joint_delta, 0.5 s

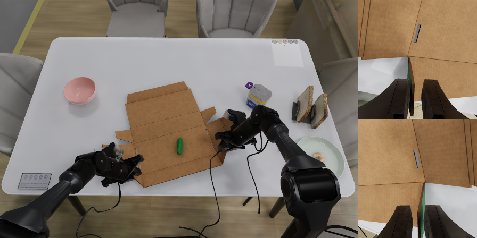R joints 5 106 -74 27 64 -11, 341 -178 72, -5 39 -92, 4 -92 -39, 9. L joints -19 86 -43 -30 39 -25, 249 135 70, 15 -37 -92, 44 -81 40, 10. Camera -3 -5 896, 49 -1 -87, -1 -100 1

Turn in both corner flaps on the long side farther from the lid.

R491503506495498482491 L512500509497501518490
